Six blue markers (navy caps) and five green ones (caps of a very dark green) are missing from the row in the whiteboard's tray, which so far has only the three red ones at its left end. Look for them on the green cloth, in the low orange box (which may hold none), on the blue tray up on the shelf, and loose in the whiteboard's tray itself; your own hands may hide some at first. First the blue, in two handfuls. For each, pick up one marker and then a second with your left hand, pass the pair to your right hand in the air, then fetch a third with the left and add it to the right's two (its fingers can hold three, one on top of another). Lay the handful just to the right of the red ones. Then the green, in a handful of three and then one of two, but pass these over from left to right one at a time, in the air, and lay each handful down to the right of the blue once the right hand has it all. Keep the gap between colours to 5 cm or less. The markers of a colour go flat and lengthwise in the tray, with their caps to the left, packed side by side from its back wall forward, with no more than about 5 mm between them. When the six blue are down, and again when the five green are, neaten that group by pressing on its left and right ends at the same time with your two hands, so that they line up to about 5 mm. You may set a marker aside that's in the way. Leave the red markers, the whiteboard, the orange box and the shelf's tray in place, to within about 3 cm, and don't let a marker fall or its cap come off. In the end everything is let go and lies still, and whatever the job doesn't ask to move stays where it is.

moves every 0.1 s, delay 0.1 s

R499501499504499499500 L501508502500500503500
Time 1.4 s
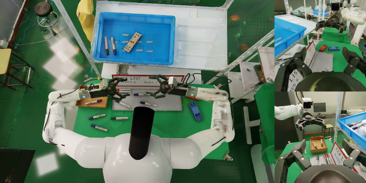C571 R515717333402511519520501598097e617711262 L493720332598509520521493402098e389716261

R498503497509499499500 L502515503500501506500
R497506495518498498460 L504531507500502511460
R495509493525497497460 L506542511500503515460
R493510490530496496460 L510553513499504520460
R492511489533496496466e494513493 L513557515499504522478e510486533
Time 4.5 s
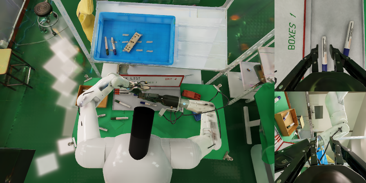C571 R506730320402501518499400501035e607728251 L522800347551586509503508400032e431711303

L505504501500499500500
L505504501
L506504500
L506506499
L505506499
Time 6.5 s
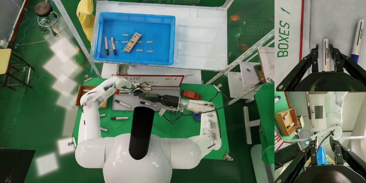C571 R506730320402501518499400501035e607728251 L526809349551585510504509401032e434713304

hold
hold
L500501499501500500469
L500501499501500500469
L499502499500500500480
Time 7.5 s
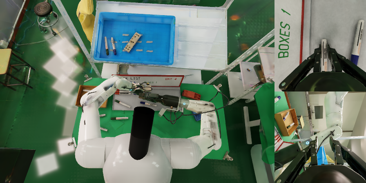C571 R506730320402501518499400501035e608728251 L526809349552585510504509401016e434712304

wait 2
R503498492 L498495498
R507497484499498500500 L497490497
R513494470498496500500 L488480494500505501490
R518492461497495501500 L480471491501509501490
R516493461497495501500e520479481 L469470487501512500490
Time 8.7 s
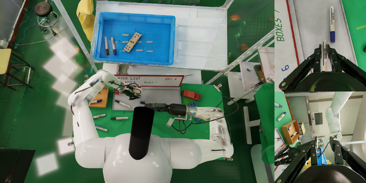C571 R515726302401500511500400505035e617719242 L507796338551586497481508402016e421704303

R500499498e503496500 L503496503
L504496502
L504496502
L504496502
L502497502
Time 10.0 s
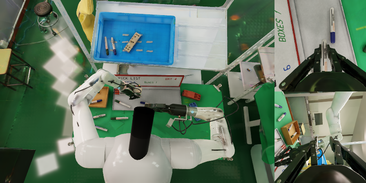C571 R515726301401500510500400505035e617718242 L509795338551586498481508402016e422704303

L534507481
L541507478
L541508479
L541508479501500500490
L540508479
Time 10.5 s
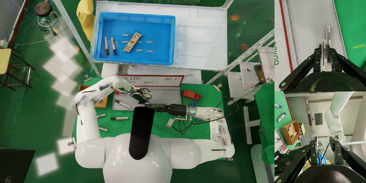C571 R515726301401500510500400505035e617718242 L527797330551586498482508402016e430707305

L531511484
L522514489
L510513494
L504511497e502500500
L500507500e499498501
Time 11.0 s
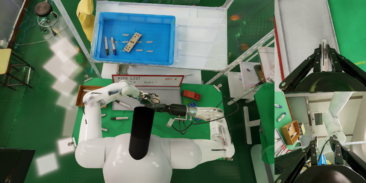C571 R515726301401500510500400505035e617718242 L539803324551586498482509402016e438711305

L499502500
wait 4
L499502501
L500504501
L500505500
L500505499
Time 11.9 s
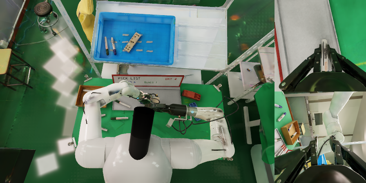C571 R515726301401500510500400505035e617718242 L539803325551586499482509402016e438711306

L500504498499500500514
L500503498499500500507
L501505497499500500505
L501507498
L501508497e499499500
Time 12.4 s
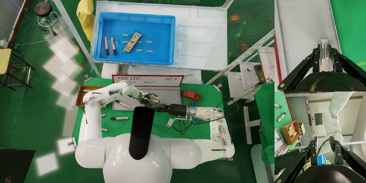C571 R515726301401500510500400505035e617718242 L539805325551586498482509402023e438711305

L500509497e499499500
L498509498
L497507499
L499505498500500500492
L500505499500501500492
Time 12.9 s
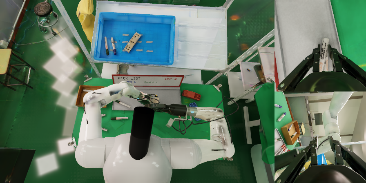C571 R515726301401500510500400505035e617718242 L539807325552586498483509402023e439711305

L499506498500501500494
L499506498
L498506498
L497506498
L497506498499500501482
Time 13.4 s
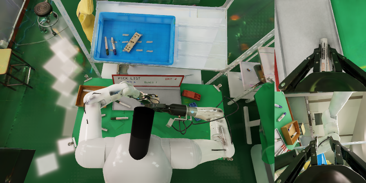C571 R515726301401500510500400505035e617718242 L540808325553585499482510402019e439712305

L497505498e500497502
L500500500500500500483
L500500500500500500483
L499501499500500500483
hold
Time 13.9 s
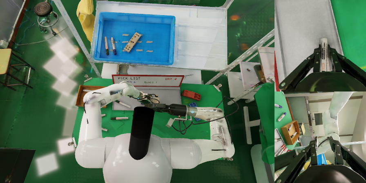C571 R515726301401500510500400505035e617718242 L540808325553585498482509402018e439711305

hold
L500501500500500500514
hold
hold
L500501499500500500494
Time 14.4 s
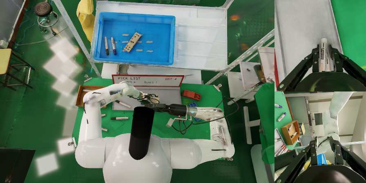C571 R515726301401500510500400505035e617718242 L540808325553585498482510402029e438711305

L500501499500500500491
L499501499499500500493
hold
hold
hold
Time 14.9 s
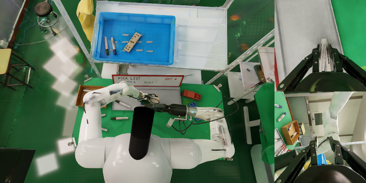C571 R515726301401500510500400505035e617718242 L540808326553585498482509402026e438711305

L500499499500500501506
L500497499
L499497499
L500498501
L501498502500500499490
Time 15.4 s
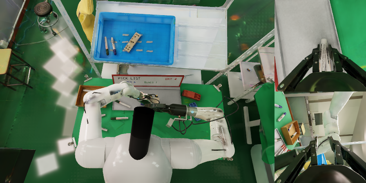C571 R515726301401500510500400505035e617718242 L540808325552585498482509402025e439711306

L501498502
L500498502
L500498502501500500504
L500499502
L501501501
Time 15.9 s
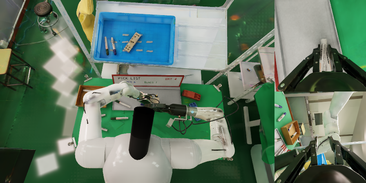C571 R515726301401500510500400505035e617718242 L540807325553585498482509402020e438711305

L500503501
L500504500
L500505499
L499506499
L498507499
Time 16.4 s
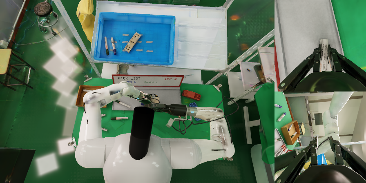C571 R515726301401500510500400505035e617718242 L541807326553585499482510402020e438711305

L497507498
L497507497
L496506497499500501490
L496506497e500497502
L496506497e500497502
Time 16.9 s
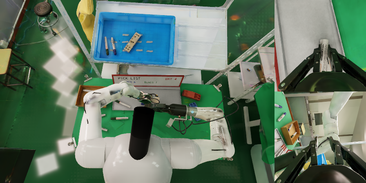C571 R515726301401500510500400505035e617718242 L541808326554584499482510402019e439711305

L496505497
L495505497
L495505497
L495505497
L495506497
L495506497
L495505497
L495505497
L495505497
L495506497
L495501497
L494496497
R498501506 L490489499495495501490
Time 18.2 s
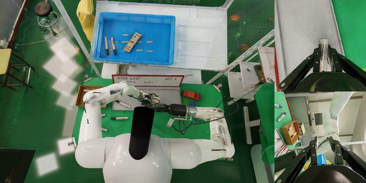C571 R515726301401500510500400505035e617718242 L541808326554584498482509402019e438710306

R496503512500501500500e501498508 L490483504492490500490
R491505526501503500500e497503515 L486479508487484498490
R488507537502504500500 L481478509483479497490
R485507543503504500500 L475475509479475496490
R483508542503504500500 L474471507477475494490
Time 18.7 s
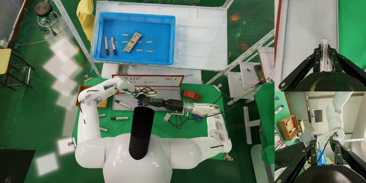C571 R510729315401500515500400502035e614720249 L532798328558581493513482402018e430706305

R487505533502503499500 L472464507477475492490
R491504522 L472458506476475490490
R496502510 L473452506477476488490
R498501503e502497501 L473450507477476487490
Re504496499 L474449507477478484490
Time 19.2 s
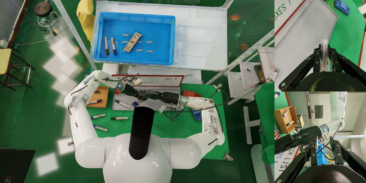C571 R506731324401501517499400500035e610723257 L519775332576565491543440432018e414704299

L473450508478478483490
L473449509479479481490
L474448510481480478490
L478448511481482476490
L482448510482483475490
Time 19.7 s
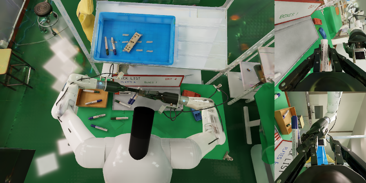C571 R506731324401501517499400500035e611722257 L507751338594535502534411471018e401707287

L492453509484487477490
L497461507485490479490
Re504496498 L503471504489494484490
Re505495498 L504483501492497490490
L504491501496499495490
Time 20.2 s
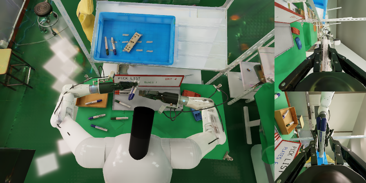C571 R506731324401501517499400500035e611721257 L503732342599503516503400499018e397714278

L503497499
Le498497500
Le497497500
hold
hold
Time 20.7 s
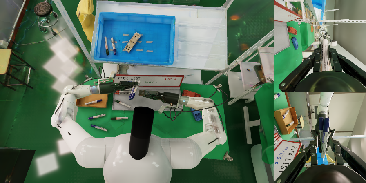C571 R506731324401501517499400500035e612721257 L504730342599500517500400501018e398715278

hold
hold
hold
hold
hold
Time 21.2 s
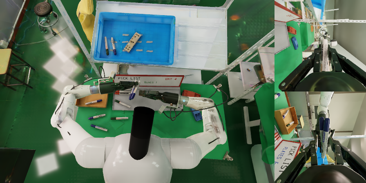C571 R506731325401501517499400500035e612721257 L504730342599500517500400501018e397715277

L502501497
L505502493
L512503489
L516503488
L520502489
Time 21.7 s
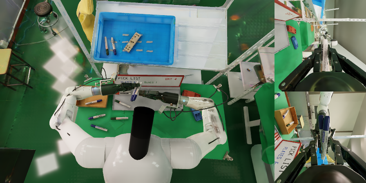C571 R506731325401501517499400500035e612721257 L509731338599500516500400500018e396716274

L521502491
L519501492
L516502493
L510502496
L505502497
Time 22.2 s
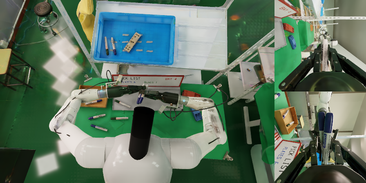C571 R506731325401501517499400500035e612721257 L517730335599500517500400500018e395717272

R500500500501501500466e504496498 L502502498
R500500500501501500466e504496498 L501502498
R500500499499500500478 L500502499
R499500499499500500485 L500502499
R499500500500500500485
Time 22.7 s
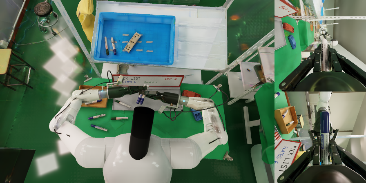C571 R506731325402501518499400500017e613720257 L518731334599500517500400501017e395718271

R499500500501500500485
hold
hold
hold
hold
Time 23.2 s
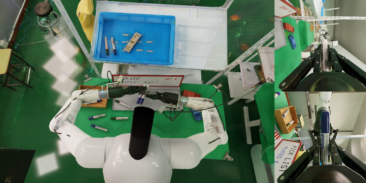C571 R506731325402501518499400500017e613720257 L518731334599500517500400501017e395718271

hold
L500500500500500500531
L500500500500500500531
L500500500500500500524
L500500500500500500508
hold
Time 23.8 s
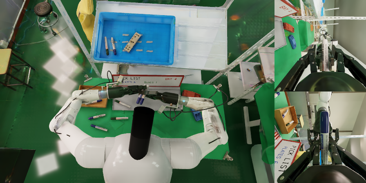C571 R506731325402501518499400499017e613720257 L518731334599500517500400501045e395718271

hold
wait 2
L497500501
L494500503
L484500508
L475498511
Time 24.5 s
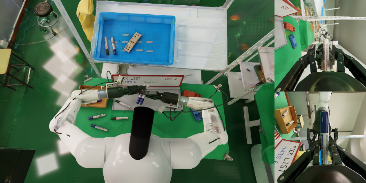C571 R506731325402501518499400499017e613720257 L515732335599501516501400502046e395716272

L468496516501500501500
L464495518501500502500
L465492527502499508500
L467489533503498513500
L467480545506495519500
